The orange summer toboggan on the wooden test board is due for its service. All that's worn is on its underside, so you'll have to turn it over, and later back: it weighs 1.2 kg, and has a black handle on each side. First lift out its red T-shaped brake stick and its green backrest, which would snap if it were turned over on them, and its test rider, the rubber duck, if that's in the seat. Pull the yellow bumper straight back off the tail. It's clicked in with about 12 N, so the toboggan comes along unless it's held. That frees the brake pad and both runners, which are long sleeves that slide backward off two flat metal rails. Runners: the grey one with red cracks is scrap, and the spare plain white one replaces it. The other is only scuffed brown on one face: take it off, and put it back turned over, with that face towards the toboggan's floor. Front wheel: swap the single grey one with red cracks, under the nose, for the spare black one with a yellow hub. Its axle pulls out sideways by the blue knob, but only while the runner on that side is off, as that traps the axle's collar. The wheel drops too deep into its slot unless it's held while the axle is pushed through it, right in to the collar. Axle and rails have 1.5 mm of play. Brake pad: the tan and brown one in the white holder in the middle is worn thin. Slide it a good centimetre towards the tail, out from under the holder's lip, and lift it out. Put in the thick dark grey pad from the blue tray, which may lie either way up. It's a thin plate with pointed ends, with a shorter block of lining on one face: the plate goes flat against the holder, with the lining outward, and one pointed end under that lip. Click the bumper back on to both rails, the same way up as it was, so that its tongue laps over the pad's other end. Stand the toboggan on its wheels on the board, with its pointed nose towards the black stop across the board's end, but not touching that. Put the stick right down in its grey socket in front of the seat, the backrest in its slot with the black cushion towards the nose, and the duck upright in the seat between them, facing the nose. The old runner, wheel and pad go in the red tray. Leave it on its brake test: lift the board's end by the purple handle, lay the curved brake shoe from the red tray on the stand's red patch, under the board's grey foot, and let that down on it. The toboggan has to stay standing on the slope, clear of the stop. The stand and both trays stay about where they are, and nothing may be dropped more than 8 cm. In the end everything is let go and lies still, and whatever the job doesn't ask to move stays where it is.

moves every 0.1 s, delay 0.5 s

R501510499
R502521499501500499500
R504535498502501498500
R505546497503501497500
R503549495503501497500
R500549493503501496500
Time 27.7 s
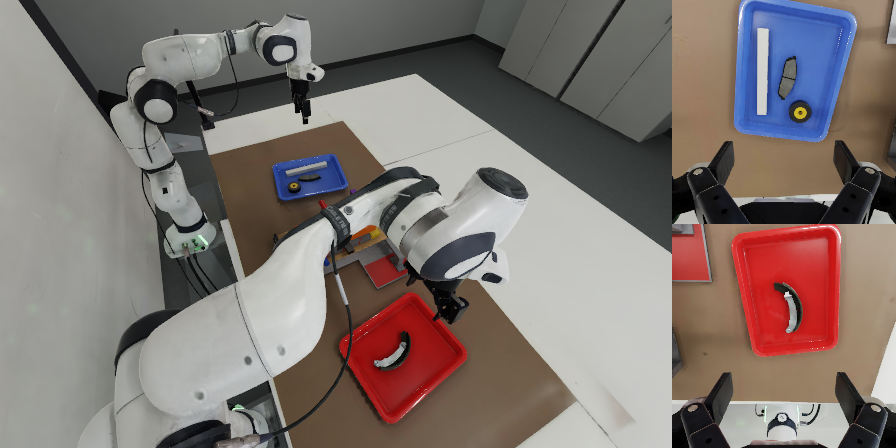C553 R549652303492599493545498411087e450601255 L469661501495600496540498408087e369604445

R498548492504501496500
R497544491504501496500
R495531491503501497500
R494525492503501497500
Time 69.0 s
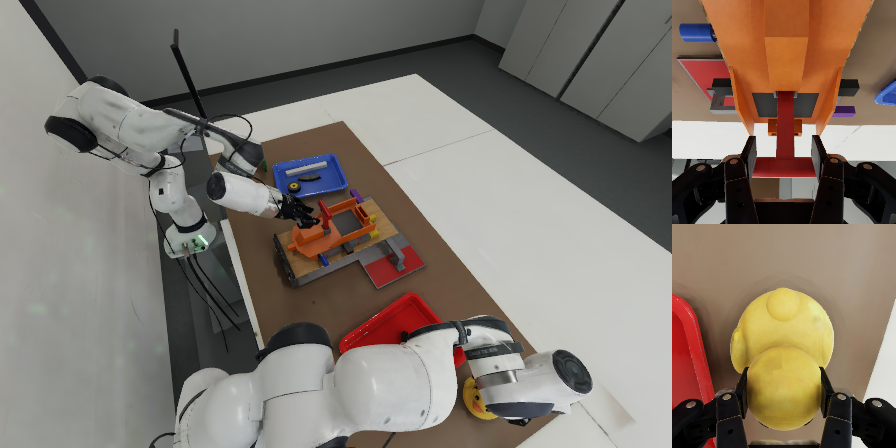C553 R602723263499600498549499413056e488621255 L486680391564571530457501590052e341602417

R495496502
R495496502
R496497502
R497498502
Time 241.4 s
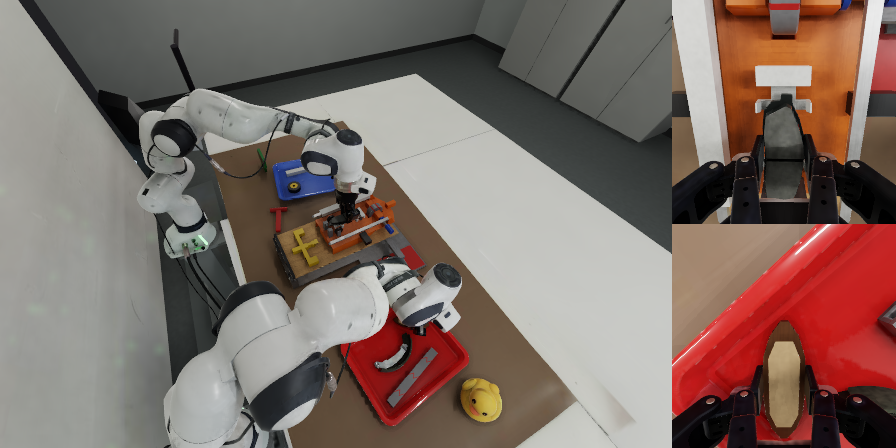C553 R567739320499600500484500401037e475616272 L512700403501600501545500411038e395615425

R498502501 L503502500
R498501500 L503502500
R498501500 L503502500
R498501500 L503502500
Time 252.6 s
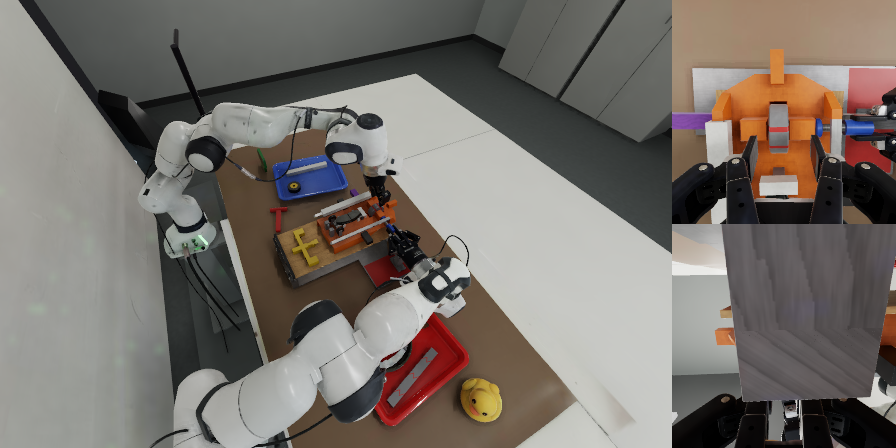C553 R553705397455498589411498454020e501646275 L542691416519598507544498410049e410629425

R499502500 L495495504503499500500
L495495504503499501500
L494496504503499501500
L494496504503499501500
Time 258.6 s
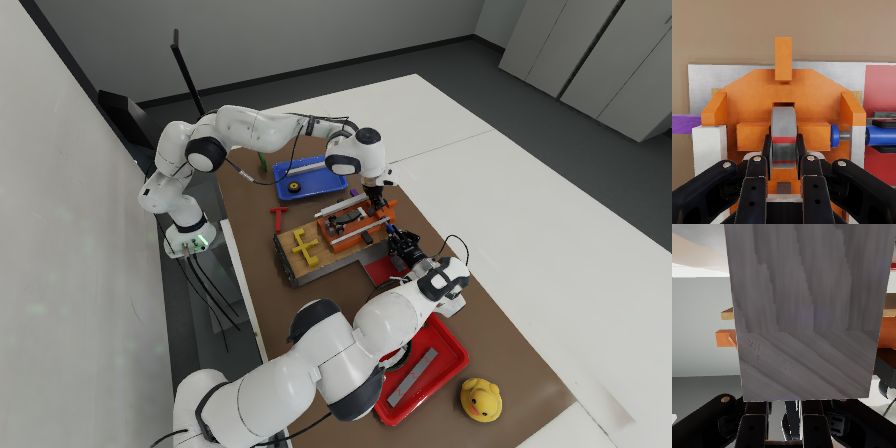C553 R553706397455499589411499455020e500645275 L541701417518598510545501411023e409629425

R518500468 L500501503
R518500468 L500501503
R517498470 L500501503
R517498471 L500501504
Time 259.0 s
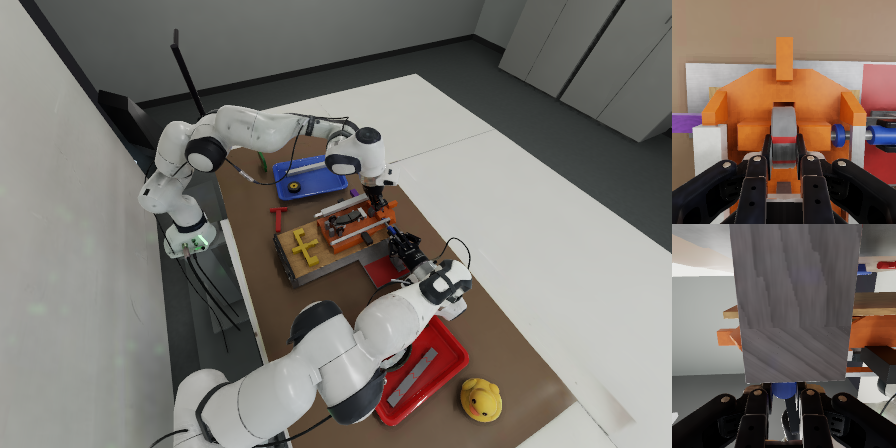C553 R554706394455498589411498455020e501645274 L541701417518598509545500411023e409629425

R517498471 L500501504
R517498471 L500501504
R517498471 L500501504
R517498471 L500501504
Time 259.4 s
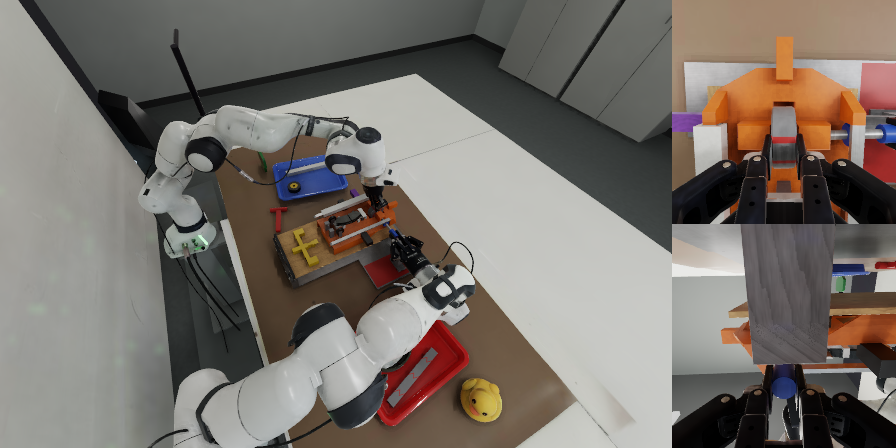C553 R555706392455498589411498455020e501645273 L541700416518598509545500411023e410629425

R516498471 L500501504
R516498472 L500501504
R516498472 L500501504
R516498472 L500501504
R516498472 L500501504
R516498472 L500501504
R516498473 L500501504
R516498473 L500501504
R516498473 L500501504
R515498473 L500501504
R515498473 L500501504
R515498474 L500501504
R515498474 L500501504
R515498474 L500501504
R515498474 L500501504
R515498474 L500501504
R515498474 L500501504
R515498474 L500501504
R500500500500500500490 L500501504
L500501504
L500501504
L501501503
R501500498 L501501503
R502500498 L502501502
R504500493 L501501502
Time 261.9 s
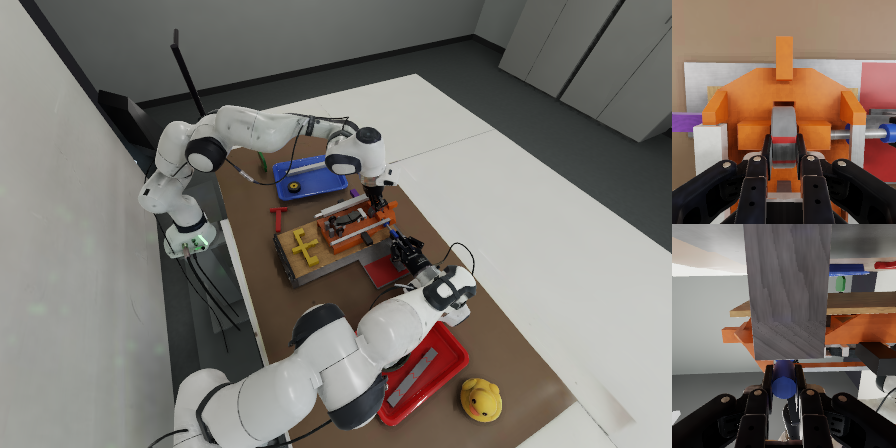C553 R555706391455498589411498455020e501645273 L541700416518598509544500410023e410629425

R507499488 L502501502
R509499484 L502501502
R511498481 L502501502
R512498478499500499490 L502501502
R513498477 L502501502
R514498474 L502501502
R515498472 L502501502
R516497470 L501501502
R517497470 L501501502
R516497472 L501501502
R514497474 L501501502
R513497477 L501501502
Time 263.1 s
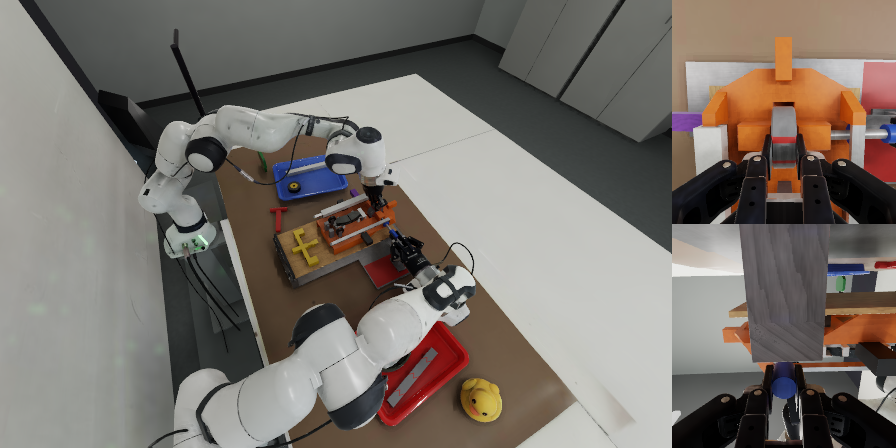C553 R555706391455498590411498455020e501645272 L541700417518598509545500411023e410629425

R512497478 L501501502
R512496479 L501501502
R512496479 L501501502
R512496479 L501501502
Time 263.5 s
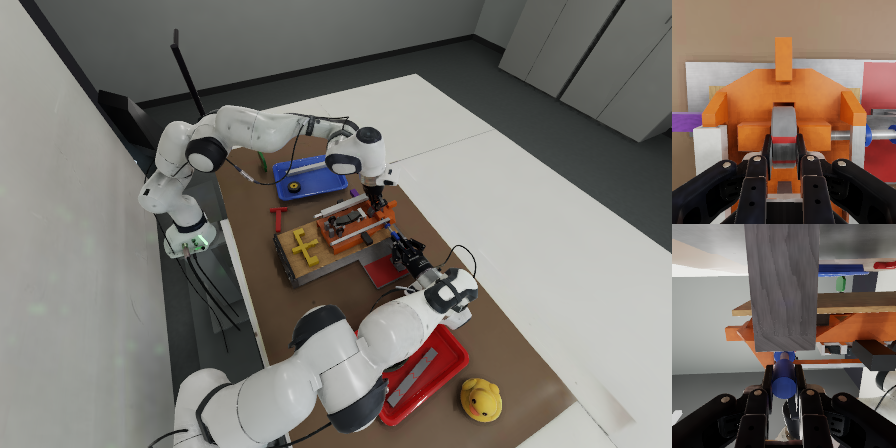C553 R556706389456498590410498456020e501645272 L541701417518598509545500411023e410629425

R512496479 L501501502
R512496479 L501501502
R512496479 L501501502
R512496479 L501501502
R512496479 L501501502
R512496479 L501501502
R500500500500500500490 L501501502
L501501502
L501501502
L501501502
R502499496 L501501502
R504499493 L501501502
R505498490500499499490 L501501502
R505498490 L501501502
R507498487 L501501502
R508497485 L501501502
R509496482 L501501502
R510496480 L501501502
R510496480 L501501502
R510496480 L501501502
R510496480 L501501502
R510496480 L501501502
R510496480 L501501502
R510496480 L501500502
R510496480 L501501502
R510496480 L501501502
R510496480 L501501502
R510496480 L501501502
R510496480 L501501502
R510496480 L501500502
R510496480 L501500502
R500500500500500500490 L501500502
L501501502
L501500502
L501500502
R500499500 L501499501
R500498500500499499490 L501498501
R500497501 L501498501
R500496501 L501498501
R500496501 L501498501
R500496501 L501498500
R500496501 L501498500
R500496501 L501498500
R500496501 L501498500
R500496500 L501498500
R500496500 L501498500
R500497499 L501498499
R500497499 L501498498
R500497499 L501498498
R500497498 L501498498
R500497498 L501498498
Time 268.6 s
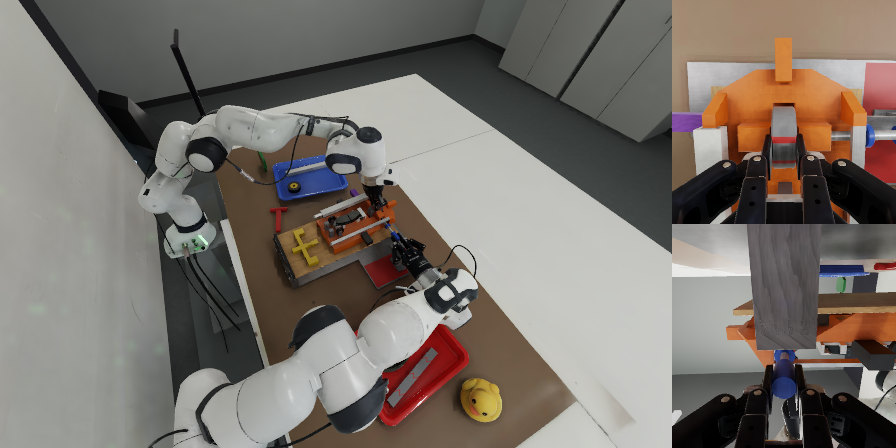C553 R556706389456498590410498456020e501645272 L541701417517598509545501411023e410629425

R500497499 L501498498
R500497498 L501498498
R500497498 L501498498
R500497498 L501498498
R500497498 L501499498
R500497498
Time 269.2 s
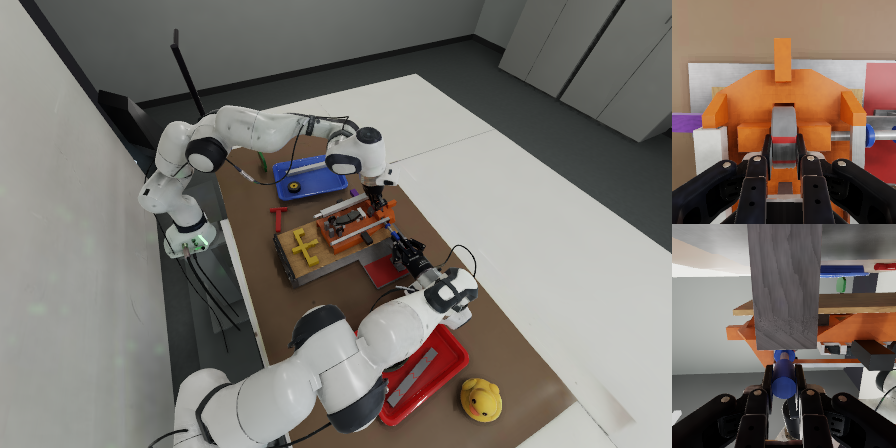C553 R556706389456499590410499456020e501645272 L541700418518598510544501410023e410629425

R500497499
R500497499
R500497499
R500497499
R501497499
R502496498500498500490
R503495497
R504496495
R504496493
R505496492
R505496491
R505496491
R506496491
R505496493
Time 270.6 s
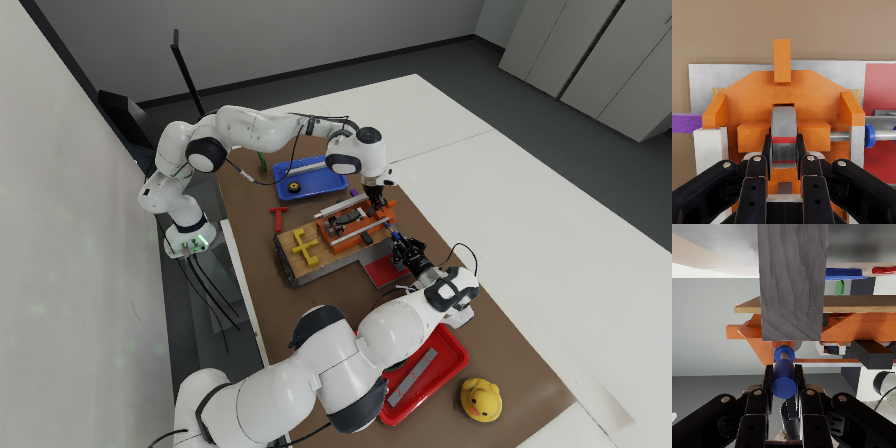C553 R557706389455500589411500455020e501644271 L541700417518598510544501410023e410629425

R504496495
R503496497
R502496498
R502496498
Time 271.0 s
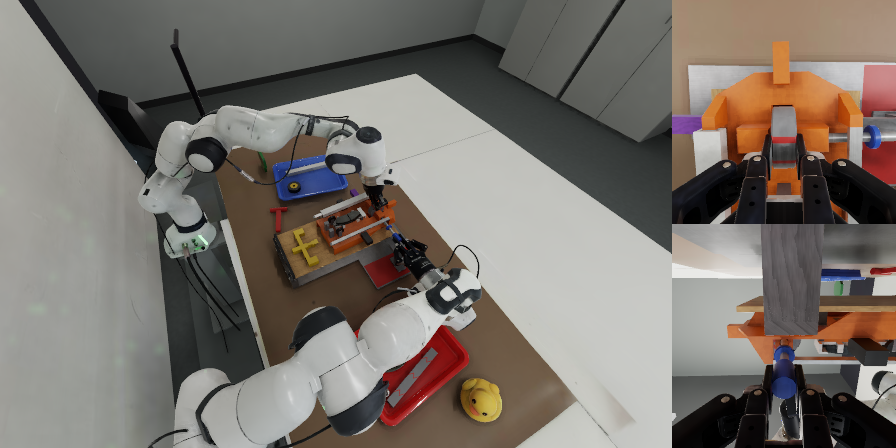C553 R557706387455501589411500455020e501644271 L541700417518598510544501410023e410629425

R502497498
R502497499
R502497499
R501498500
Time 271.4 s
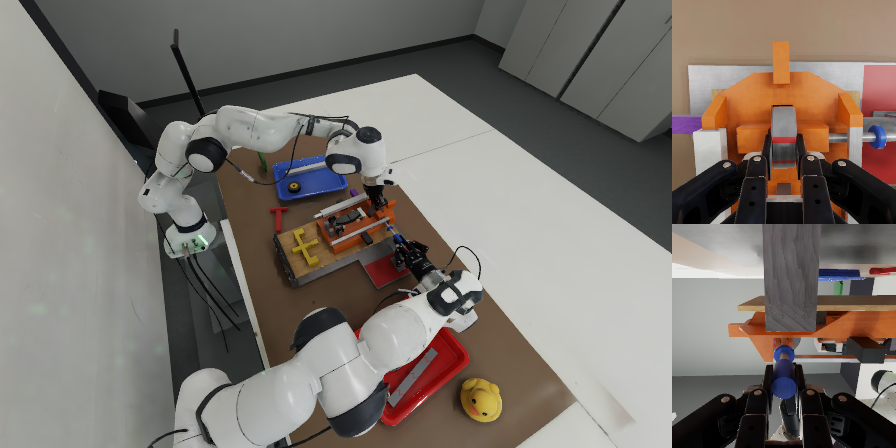C553 R558706386455500589411500455020e502644270 L541700417518598510544501410023e410629425

R501498500
hold
hold
hold
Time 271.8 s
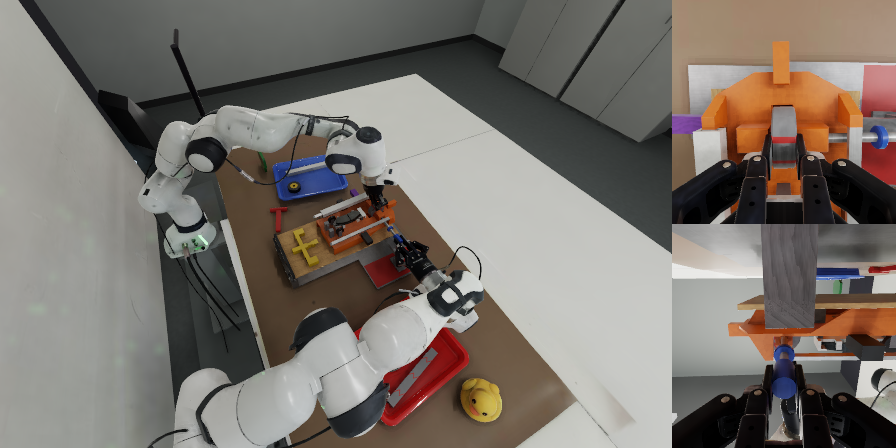C553 R558705385454500589411499454020e502644270 L541700417518598510545501411023e410629425

hold
L499491500
L499481500
L499469500
L499459500
L499453500
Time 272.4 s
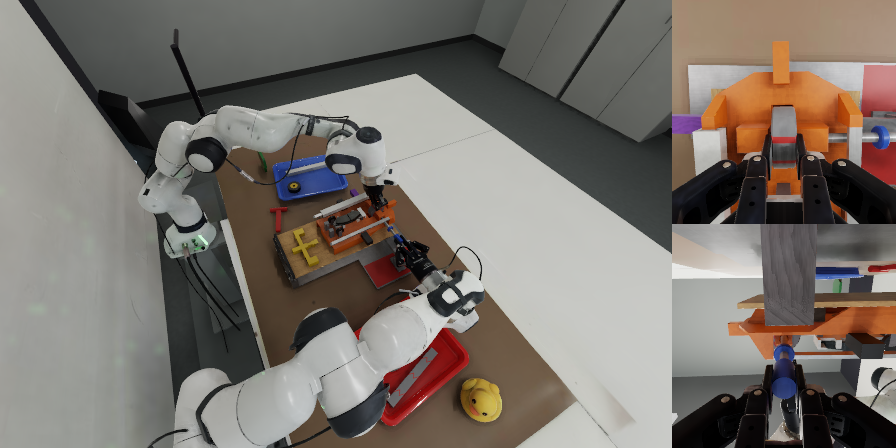C553 R558705385454500589411499454020e502644270 L541700417518598510545501411023e410629425

L499452500499499499490
L500455497496495498490
L500459494494490497490
L498471479490486496490
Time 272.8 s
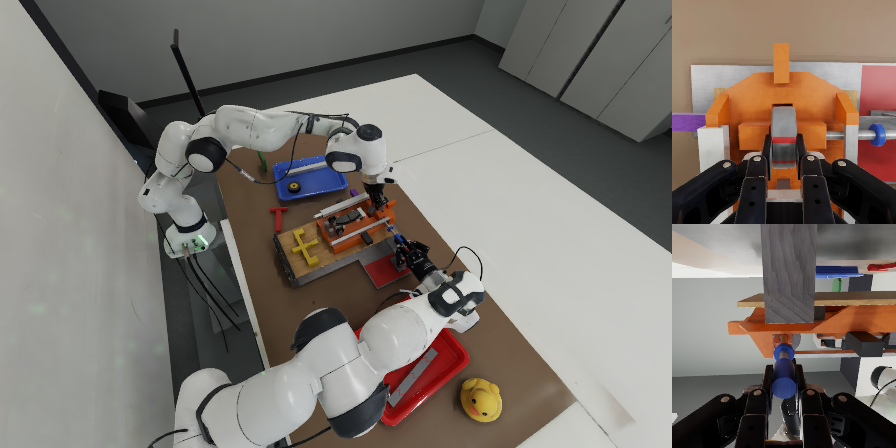C553 R558705385454500589411499454021e502645270 L541695417518598510545501411023e410629425

L497481466488484495490
L496490467490487497490
L495495462490487497490
L494497459489486496490
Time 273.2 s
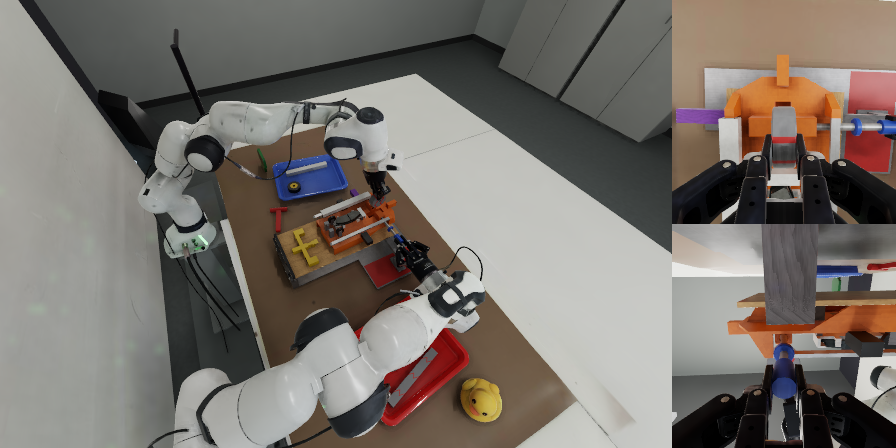C553 R558705385454499589411499454021e502645270 L541684417519598510548499412023e409629425

L494498462489486496490
L492497460489485497490
L490496458488484497490
L491495462489486497490
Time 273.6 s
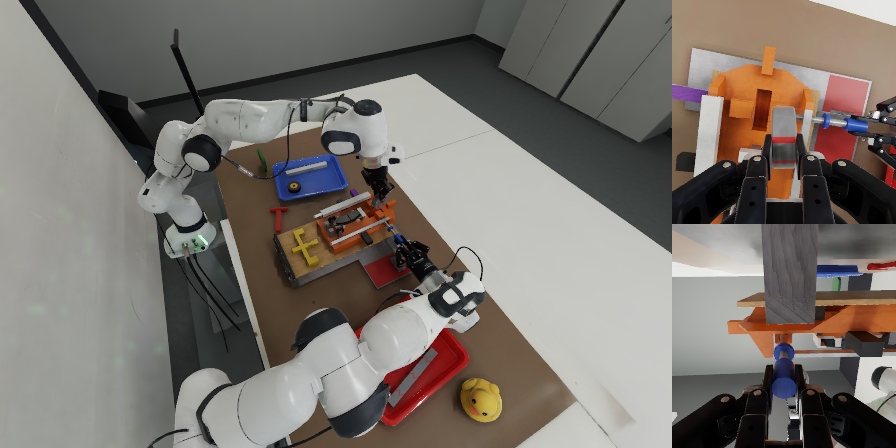C553 R558705385454499589411499454020e502645270 L541678409522598504560490421023e408628424

L491496460488486497490
L491496459487485498490
L491497464488486498490
L491496462487485498490
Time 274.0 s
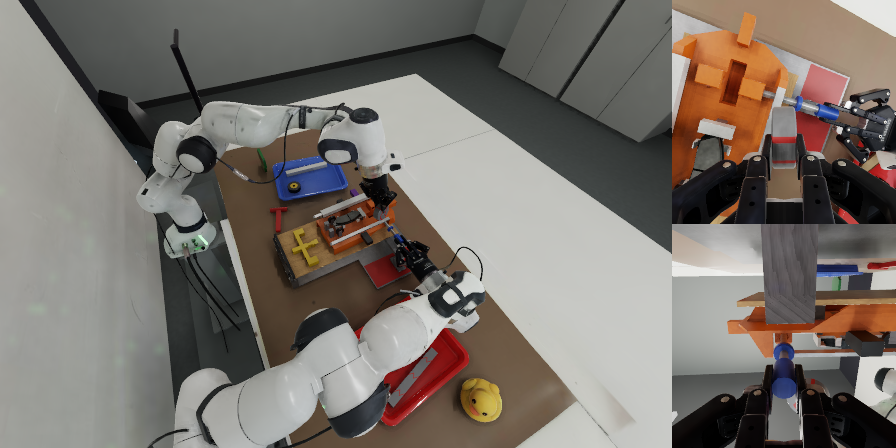C553 R558705385454499589411499454020e502645270 L541679396525597498571481432023e407627421

L492496459487484498490
L492496463487486499490
L491496460487486499490
L491496459486485500490
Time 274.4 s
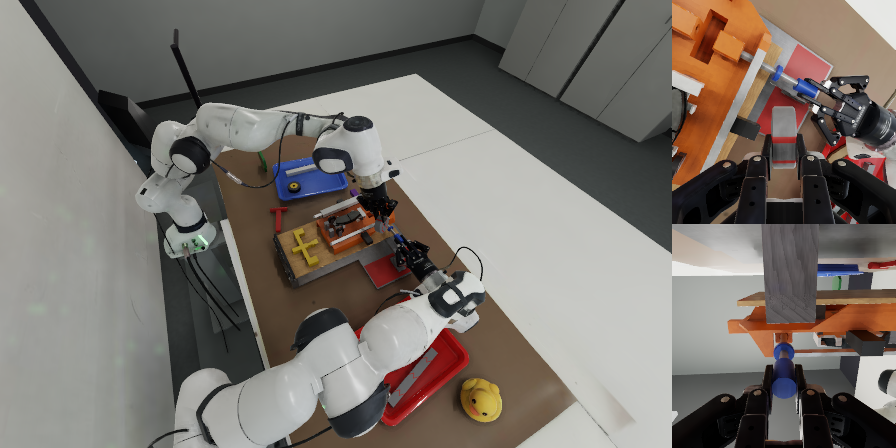C553 R558705385454499589411499454020e502645270 L539678383528596492580472446023e405625418

L492496464487486500490
L492497462487486500490
L493498460486485500490
L494498465487487500490
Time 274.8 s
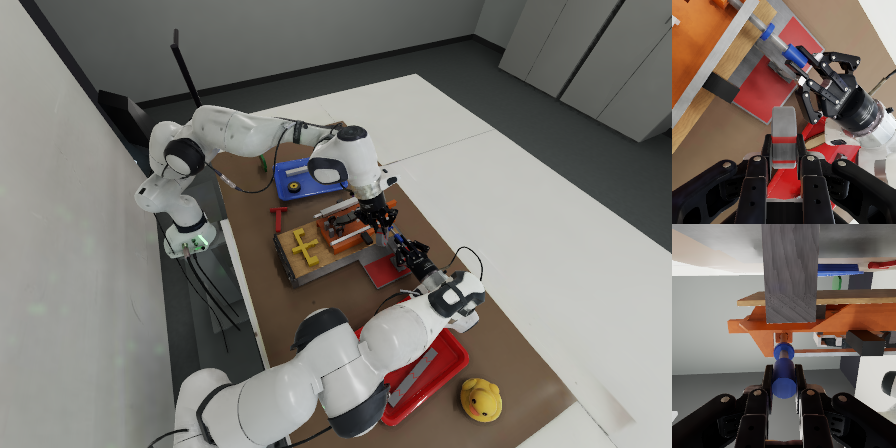C553 R558705385454499589411499454020e502645270 L538679369531594484587465465023e403624415

L494503463486486500490
L494506462485485501490
L495507469487487501490
L496512467486486502490
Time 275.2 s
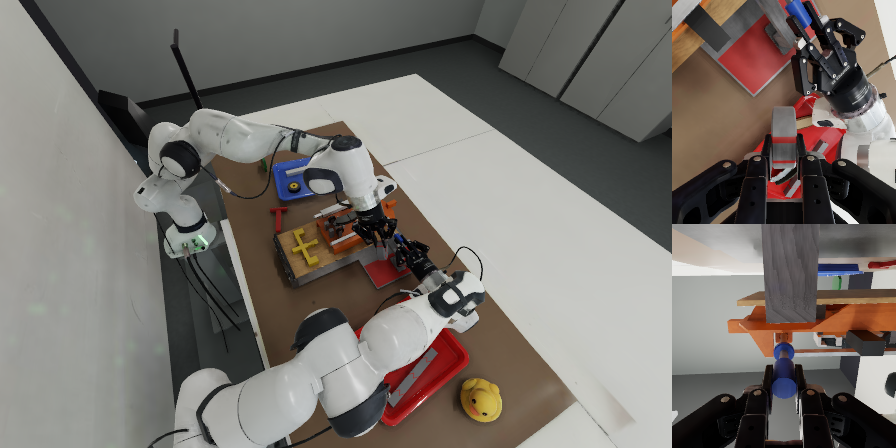C553 R558705385454499589411499454020e502645270 L536679358533592479591463480023e402624413

L497516466485485502490
L499515471487487501490
L500521470486487502490
L500525469485486502490
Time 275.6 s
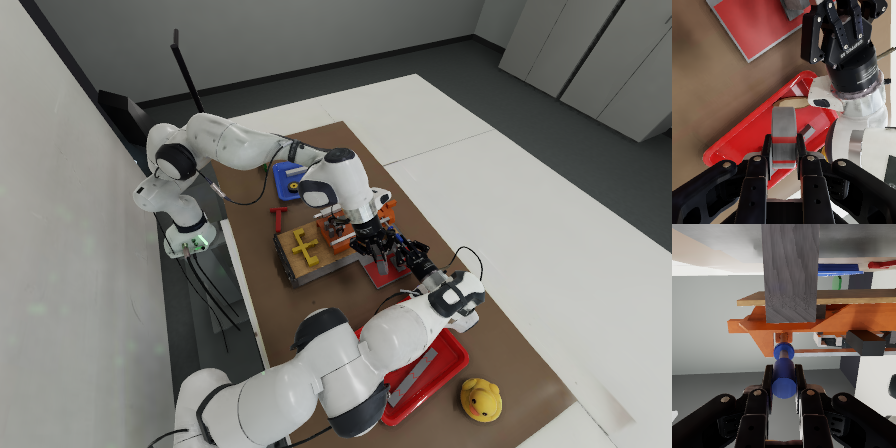C553 R558705385454498589411499454020e502645270 L535680346536589472593462499023e401624410

L501522473486488502490
L501526473486487502490
L501529472485486503490
L502526475486487502490
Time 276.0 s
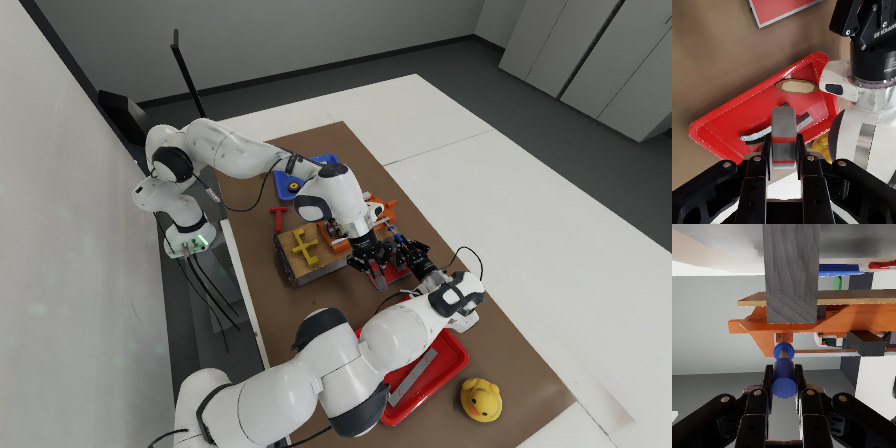C553 R558705385454499589411499454020e502645270 L533684336538586467593466516023e400625408

L502529473485487503490
L502531472485487503490
L502527475486488503490
L502529474485487504490
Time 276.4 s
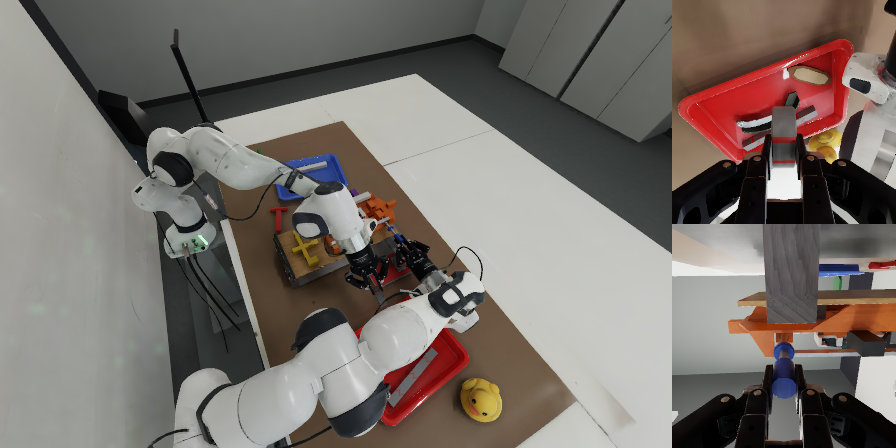C553 R558705385454499589411499454020e502645270 L532692327540583460590472532023e401627405

L503529473484487504490
L503526476485488504490
L504527481488490503490
L506524487491492502490
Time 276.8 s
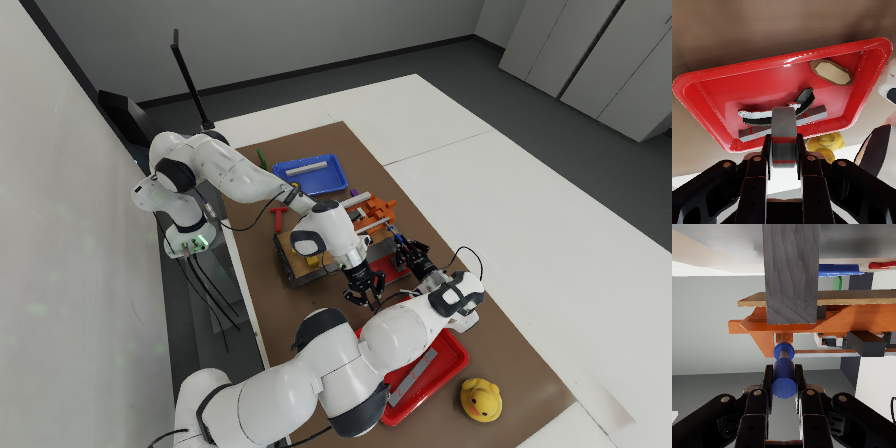C553 R558705386454499589411499454020e502645270 L531702318541579455587481547023e403631402

L507520491493494501490
L508515493494495500490
L509509495495496499490
L510506497496497499490
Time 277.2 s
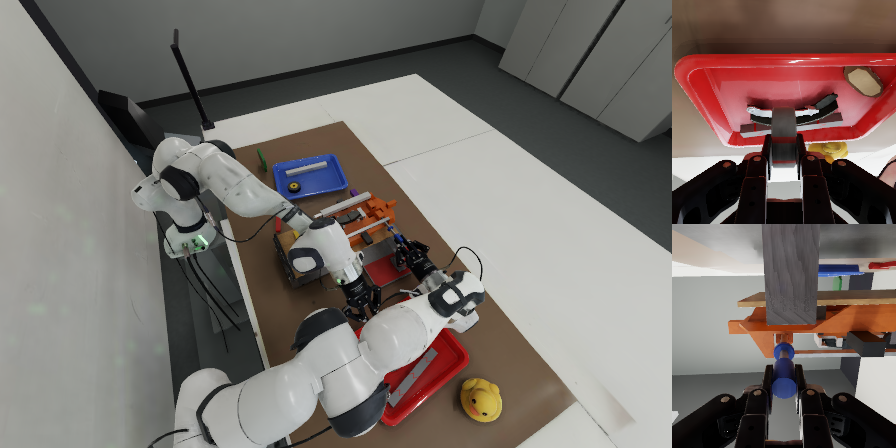C553 R558705386454499589411499454020e502645270 L529711310543575449581493558023e405635399

L511505498496498499490
L511505499497498499490
L511505500497498498490
L511506500497498498490
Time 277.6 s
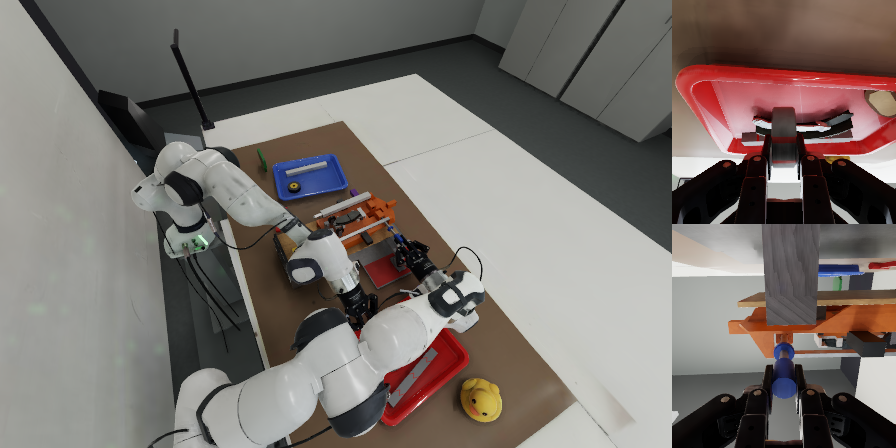C553 R558705386454499589411498454020e502645270 L528719307543573447578498562023e407639397

L511505500497498498490
L511503500497499498490
L511500500498499498490
L511497500498499498490
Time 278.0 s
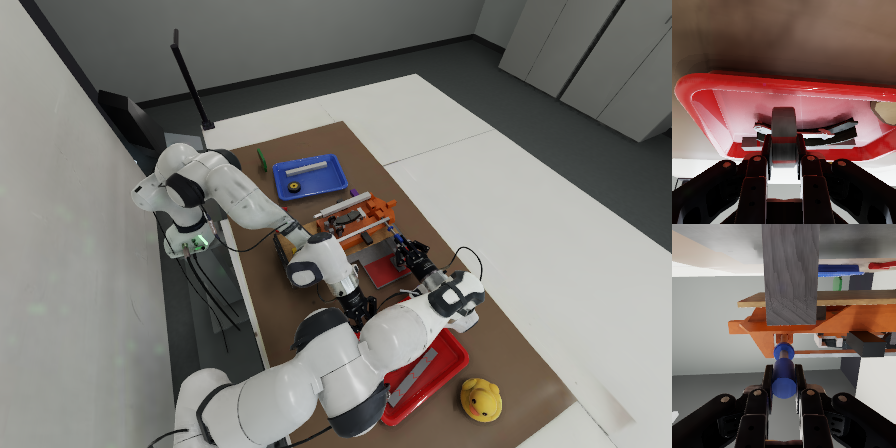C553 R558705386454499589411498454021e502645270 L528722307543573447578500563023e407641396

L511496500498500497490
L511496500498500497490
L511496500498500498490
L511496500498500498490
